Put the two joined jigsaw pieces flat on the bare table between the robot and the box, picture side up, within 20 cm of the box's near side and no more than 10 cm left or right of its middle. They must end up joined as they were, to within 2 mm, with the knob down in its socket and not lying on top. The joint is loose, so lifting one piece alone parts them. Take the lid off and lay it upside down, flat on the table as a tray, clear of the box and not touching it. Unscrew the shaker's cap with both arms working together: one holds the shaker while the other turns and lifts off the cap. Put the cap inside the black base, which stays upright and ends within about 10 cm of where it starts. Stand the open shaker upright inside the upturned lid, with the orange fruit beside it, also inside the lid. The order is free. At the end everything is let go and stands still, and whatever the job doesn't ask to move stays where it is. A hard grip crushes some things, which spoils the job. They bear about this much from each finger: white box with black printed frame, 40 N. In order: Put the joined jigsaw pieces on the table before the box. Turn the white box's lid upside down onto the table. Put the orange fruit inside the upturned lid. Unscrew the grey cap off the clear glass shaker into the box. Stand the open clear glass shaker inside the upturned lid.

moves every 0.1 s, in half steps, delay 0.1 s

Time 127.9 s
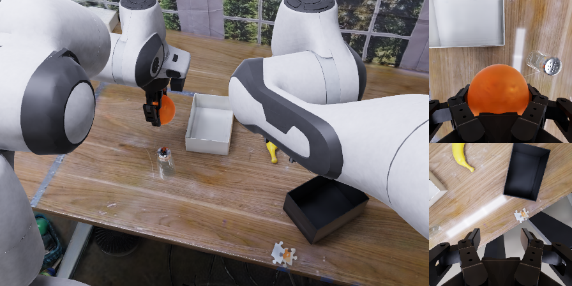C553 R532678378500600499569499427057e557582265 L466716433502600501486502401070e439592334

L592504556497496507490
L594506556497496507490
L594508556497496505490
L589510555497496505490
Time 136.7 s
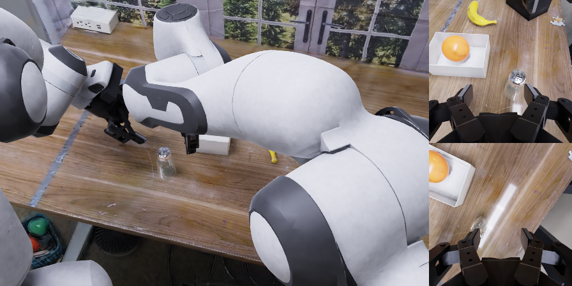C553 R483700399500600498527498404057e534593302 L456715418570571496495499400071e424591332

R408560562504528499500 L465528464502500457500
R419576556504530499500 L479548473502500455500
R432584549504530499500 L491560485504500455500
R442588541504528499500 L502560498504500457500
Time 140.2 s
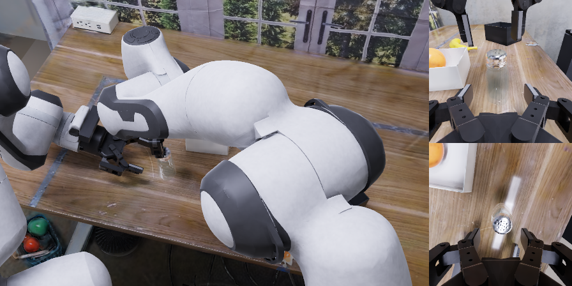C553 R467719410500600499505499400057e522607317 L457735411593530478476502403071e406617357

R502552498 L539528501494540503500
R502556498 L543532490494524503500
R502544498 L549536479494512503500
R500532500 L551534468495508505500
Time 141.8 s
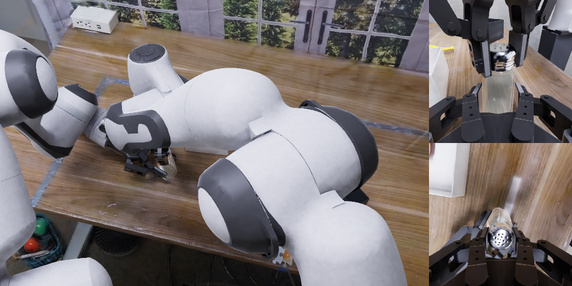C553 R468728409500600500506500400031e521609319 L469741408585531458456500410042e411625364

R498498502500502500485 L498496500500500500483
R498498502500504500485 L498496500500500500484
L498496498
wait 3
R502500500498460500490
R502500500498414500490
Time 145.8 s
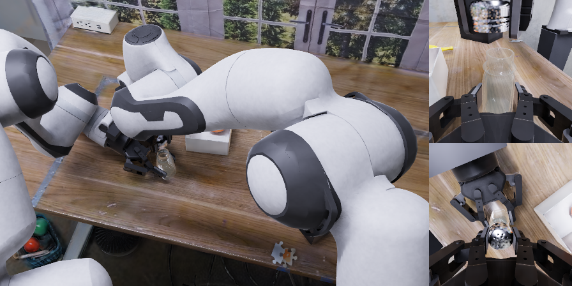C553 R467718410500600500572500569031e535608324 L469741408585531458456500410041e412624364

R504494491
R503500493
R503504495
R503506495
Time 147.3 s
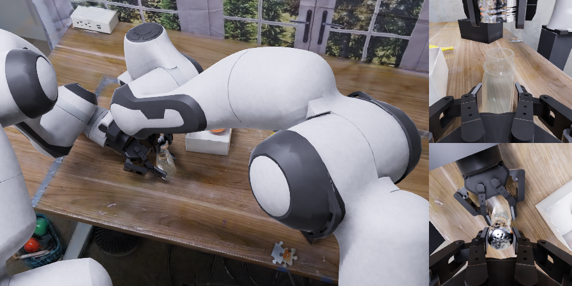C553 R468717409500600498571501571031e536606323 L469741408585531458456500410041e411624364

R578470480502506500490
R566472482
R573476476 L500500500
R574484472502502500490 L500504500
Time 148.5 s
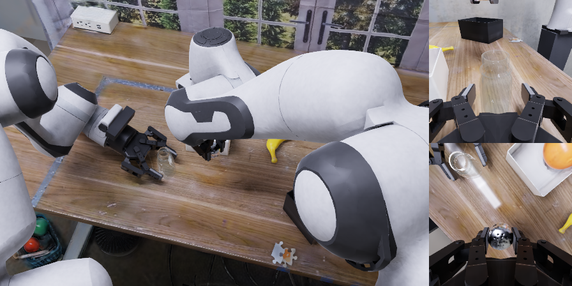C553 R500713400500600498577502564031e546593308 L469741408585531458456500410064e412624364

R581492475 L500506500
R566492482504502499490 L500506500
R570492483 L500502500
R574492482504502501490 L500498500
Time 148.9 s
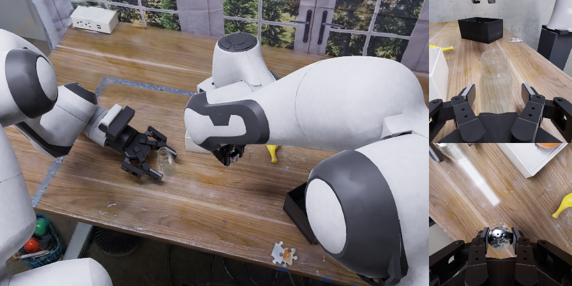C553 R511713397500600497578501563031e548590302 L469741408585531458456500410064e412624364

R583492479504504501490 L500492500
R568490483 L500492500
R570490483 L499482496500500502500
R572490483504502499490 L499470494503500506500
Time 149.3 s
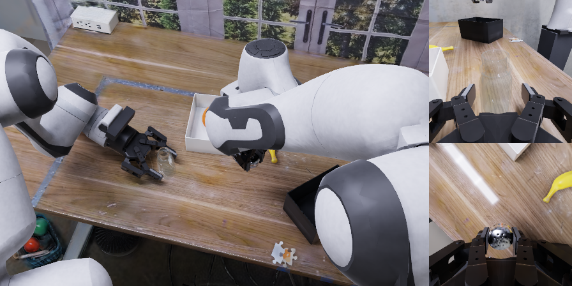C553 R522713393500600498580502560031e550588297 L469741408585531458456500410064e412624364

R580490481 L498460490503500508500
R565490486 L498460490503500508500
R569492487504502501490 L498456490504500509500
R570492485 L499456492504500511500
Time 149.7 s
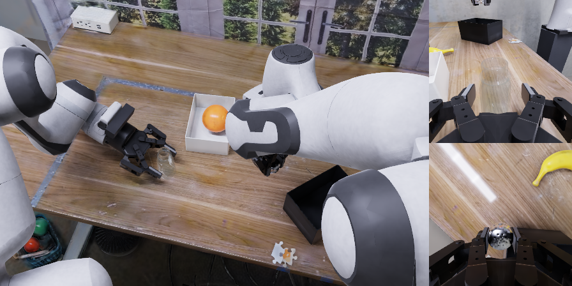C553 R534713390500600498581501558031e551586293 L469738408585533458456500410064e412621362

R580494483502502502490 L501454492504500511500
R565492488 L501462492502500510500
R567496488504502499490 L503462493502500512500
R569500487 L504462497504500511500
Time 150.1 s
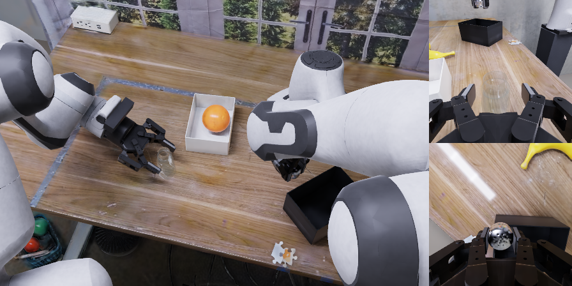C553 R545713386500600498583502556031e552585289 L469733408584536459456501410064e414616359

R573504487504502499490 L504460499504500511500
R561502491 L504464499504500511500
R552510495 L501472496501500508500
R540514499504500501490 L501482494501500506500
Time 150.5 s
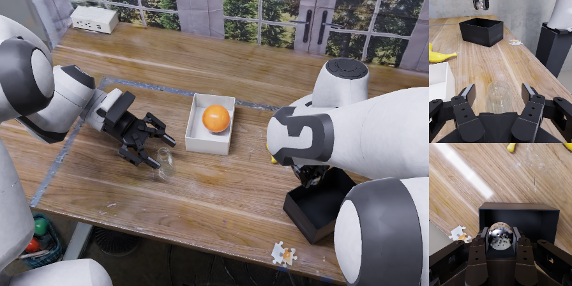C553 R556715383500600498584501554031e553585288 L469729409582540460456501410064e415612357

R533516500 L501490492
R529516501 L501494492
R523516506502500502490 L501494494
R520514509 L501492494
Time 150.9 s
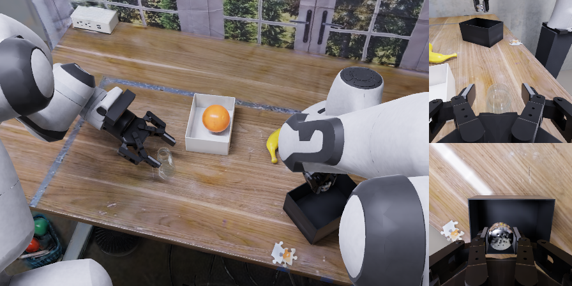C553 R561717381500600499585501553031e554585287 L469728409582541460456500410064e416611356

R516512511 L499492496
R515514514 L499492496
R515514514 L500496498
R515516516
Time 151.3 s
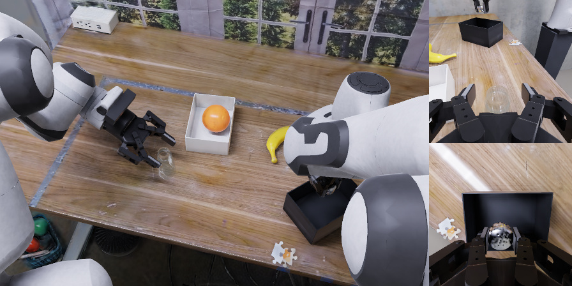C553 R564719380500600499585501552031e555585287 L469727408581542460456500410064e416610355

R511514516
R507510517
R503508518
R502506520
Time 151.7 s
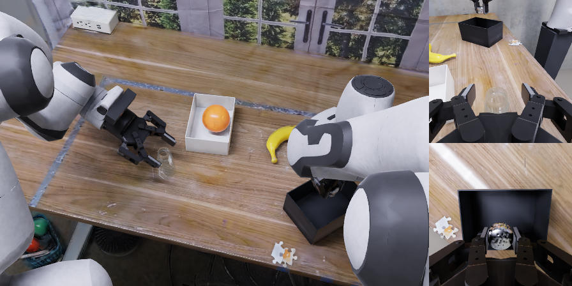C553 R565720379500600499586501552031e555585288 L469727408581542460456500410064e416609355

R502504520
R502504520
R501504518
R499502516
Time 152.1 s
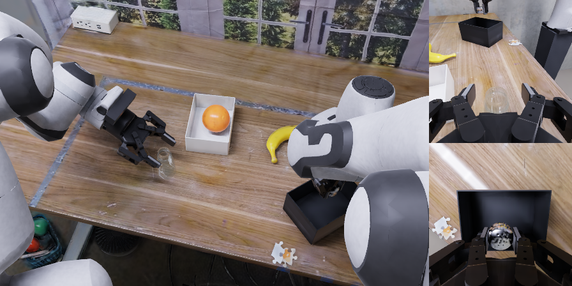C553 R566720380500600499585501553031e555585289 L469727408581542460456500410064e416609355

R499502514
R498500511
R497500505
hold
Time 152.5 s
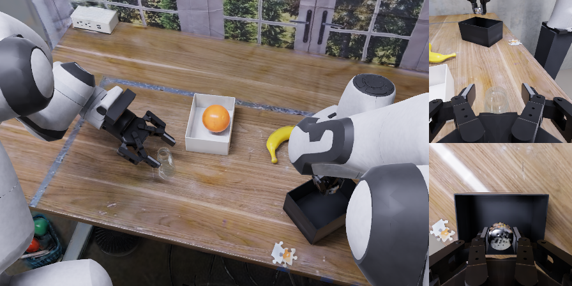C553 R566721382499600500585501553031e556586290 L469727408581542460456500410064e416609355

hold
R499498496
R501498496
R501498496
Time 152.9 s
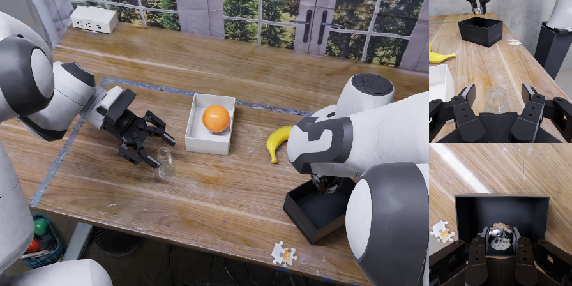C553 R565721382499600500584501553031e556586291 L469727408581542460456500410064e416609355

R501498496
R501498496
R501498496
R501498496
R499518506 L500498502500500500460
R499538516 L500498502500500500460
R497562519 L500498500500500500460
R496580521 L500498500500500500460
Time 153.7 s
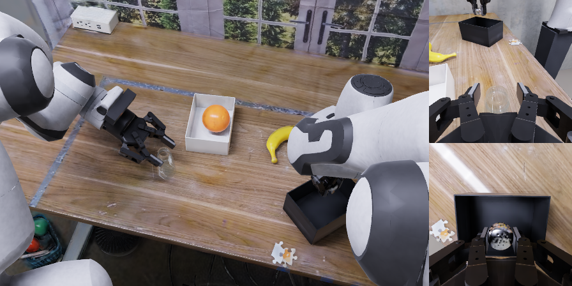C553 R566722382499600499584501554031e557586292 L469727408581542460456500410047e416610355

R496594521 L500500498500500500470
R496598521 L500500498500500500480
R497596519 L500500498500500500485
R497592519 L500498498500500500485
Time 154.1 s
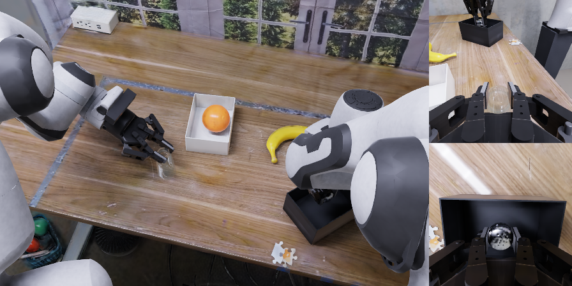C553 R565734382500600499584501555031e560590301 L469727408581542460456500410026e416610355

R497574515 L500498498500500500486
R496558509
R496536509502506500490 L500468498
R496518511504506499490 L500438498
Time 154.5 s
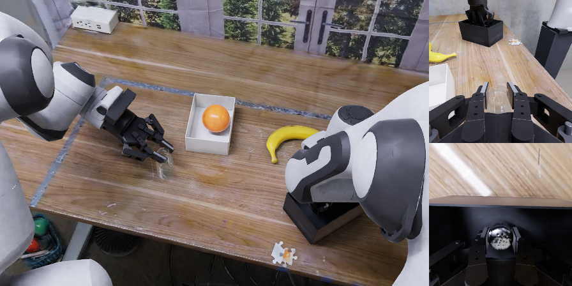C553 R565744382499600498584502554031e563594308 L469727408581542460456500410026e416609355

R499508514504504499490 L500414498
R499504514504504499517 L505392505500490502490
R498504513504504499517 L510382510498482502490
R498504513504504499517 L511400506498480502490
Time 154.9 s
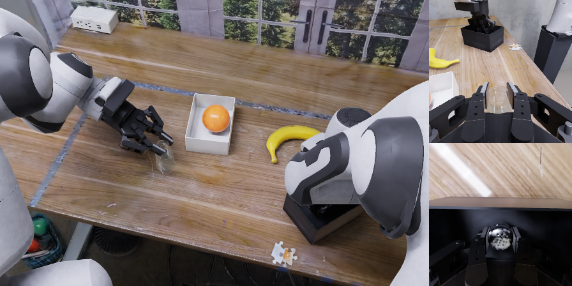C553 R565745382499600498584502554031e563595310 L469721409581542460456500410026e417607352

R498506511502502500509 L525414516498470502490
R499506506 L538430528498462502490
R499506504 L535452522498466502490
R491500518514500508500 L543470533498464502490
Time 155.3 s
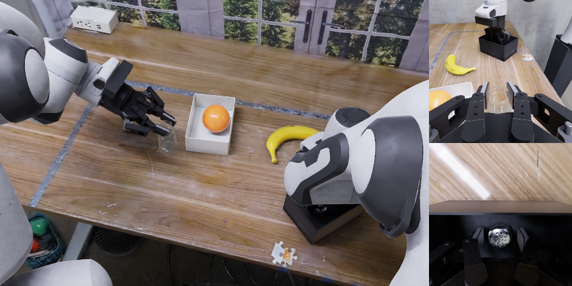C553 R565745383500600499585501553048e563595310 L473707416586543472468501405026e420600345

R481496532527500515500 L551482544498458502490
R482494526523500516500 L541488537498466502490
R481496518526498520500 L546492542498464502490
R483496515528498521500 L548494550498460502490
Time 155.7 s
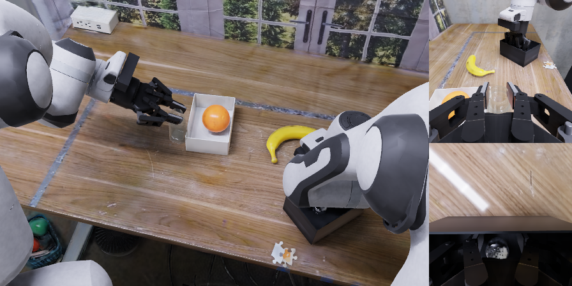C553 R562745389495599510585499552048e565597311 L479705423589543486485501401026e422598342

R485496509524498518500 L538494542498464502490
R491498504514498512500 L543494545498462500490
R491500504507496505500 L546492551498458498490
R491498504 L536492540498466500490
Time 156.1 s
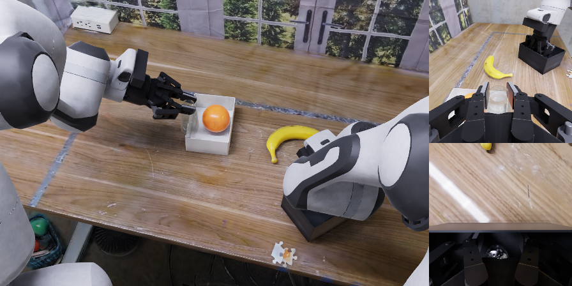C553 R561745392488597520586500551048e571598312 L486705431591542502502501400026e424597343

R487496506 L524494518496478501490
R486494511 L509494502496488503490
R484496515 L498494498498492500490
R483496517 L493494497498494500490
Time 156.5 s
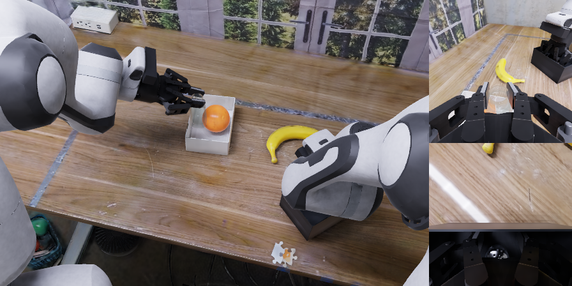C553 R559745393487597521585500552048e571598312 L490705436590542510511500401026e426597343

R488498512 L495494495498494500490
R495500507 L495494495498494500490
R510494486494502499500 L495494495
R520488468487502496500 L497492494
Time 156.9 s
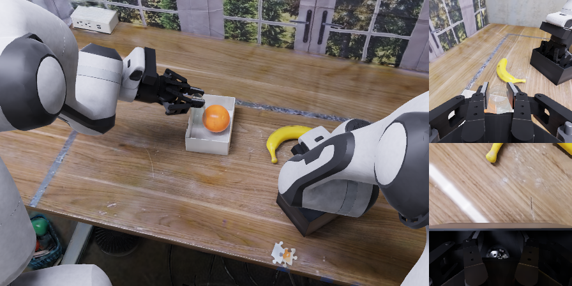C553 R557745395487597522585499553048e570599313 L490706436590542512513500401026e426597342

R525458459478502490500 L497492494
R524428453468500483500 L499494496
R516422465475500484500 L500496498
R511402472477500484500
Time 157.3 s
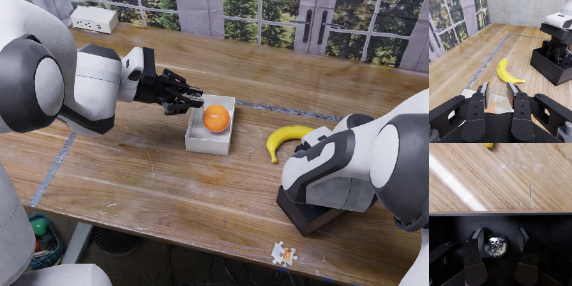C553 R561744392490599513585501553048e567597311 L489705435590542513514500401026e426596341

R511394470477500484500
R512398467475500484500
R513392469481500487509
R511396472488500492509
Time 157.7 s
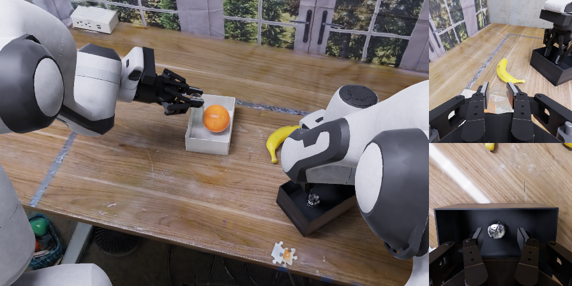C553 R561731391497600504585500553049e561591302 L489704435590542513514500401026e426596341

R509404472491500496506
R503428471494500499500
R502442465494500501513
R503452461494500503513
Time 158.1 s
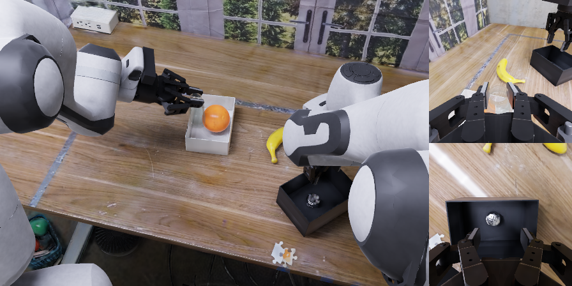C553 R564720390501600502585498552057e558587295 L489704435590542513514500401026e426596341

R502458455492498503512
R504462455494498503500
R503466453495496505500
R503468453495496505500
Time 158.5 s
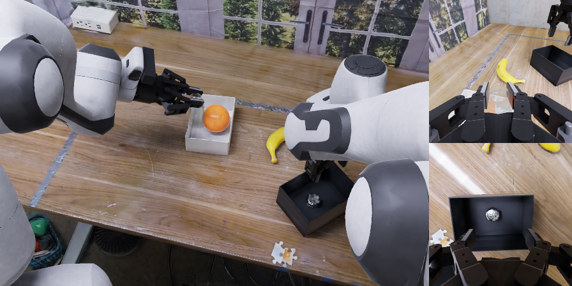C553 R565715389502600502586498551070e556586291 L489704435590542513514500401026e426596341

R501470453495496505500
R502470455495496505500
R502472455495496505500
R500476457495496505500
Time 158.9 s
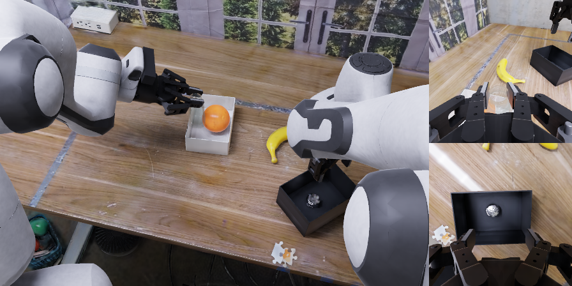C553 R566713388502600501586498551070e555585289 L489704435590542513514500401026e426596341

R497482460495496505500
R495486462497496505500
R493488465497496505500
R494488467497496505500
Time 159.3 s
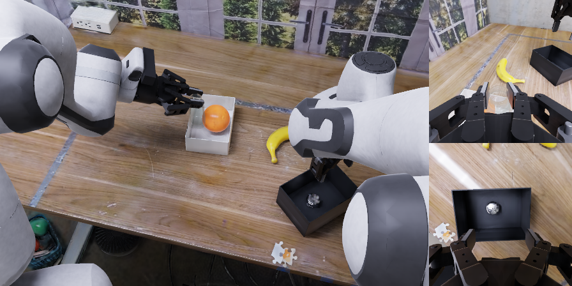C553 R566711386502600501586498551070e554585287 L489705435590542513514499401026e426596341

R494488469497494505500
R497488472496496503500
R498490480
R498494488
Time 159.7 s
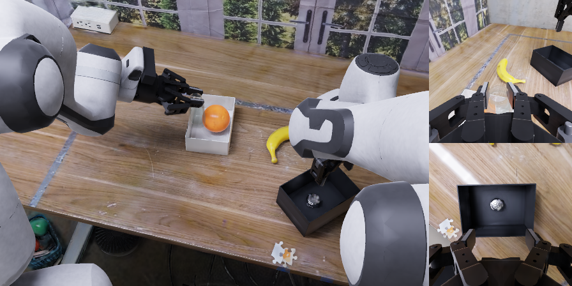C553 R566710383500600500585500552070e554584285 L489704435590542513514500401026e426596341

R497498496
hold
R499504504
R499504504
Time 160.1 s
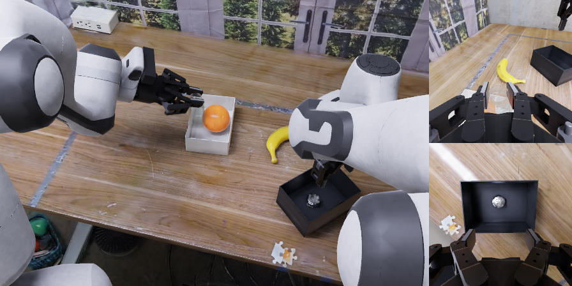C553 R566709382500600500585500553070e553584283 L489705435590542513514499401026e426596341

R501504504
R501504504
R501504504
R499504504
R499504504
R499504504
R499502504
R499500506
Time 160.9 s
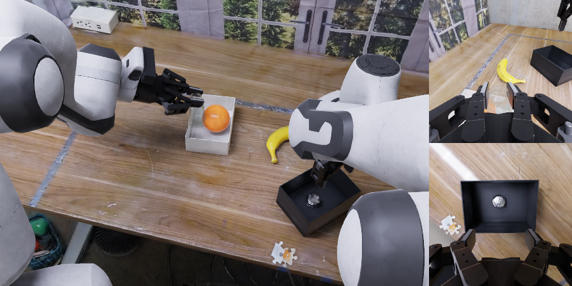C553 R566710382500600499585500552070e553584283 L489705435590542513514499401026e426596341

R499500506
R501498506
R501498506
R501498504
R501500504
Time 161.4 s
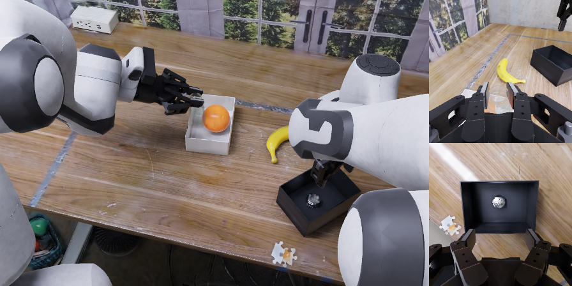C553 R566710382500600499585500552070e553584283 L489705435590542513514499401026e426596341

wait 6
L505508507
L509518517
L512528520
L512538520
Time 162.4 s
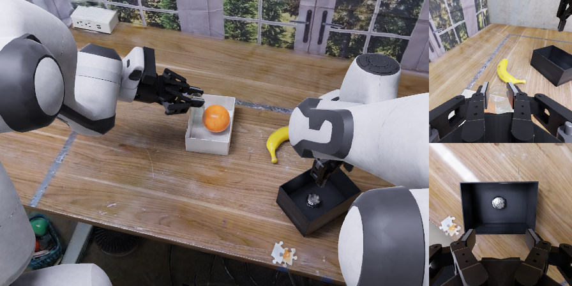C553 R566710382500600499585500552070e553584284 L490705436590542513514499401026e426597342

L509546517
L506550513
L502556510
L499562508
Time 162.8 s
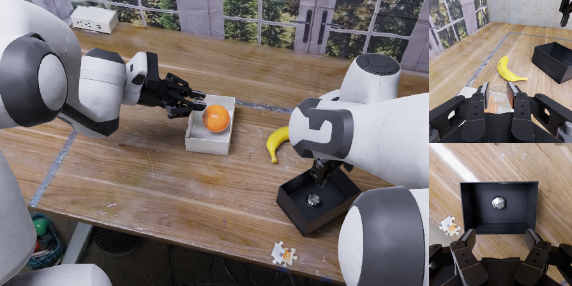C553 R566710382500600499585500552070e553584284 L491711437590542512513499401026e426600346

L499566506
L497568505
L497562505
L497554507
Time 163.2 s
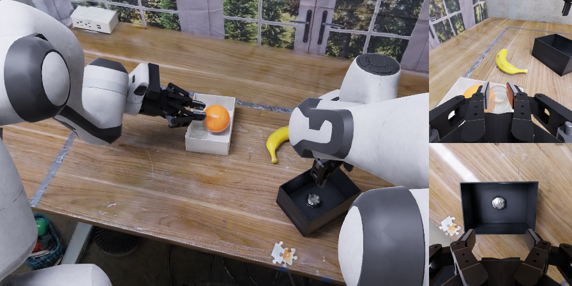C553 R566710382500600499585500552070e553584284 L491719436590542511512499401026e425604351

L495544507
L495534507
L498522509
L498514509
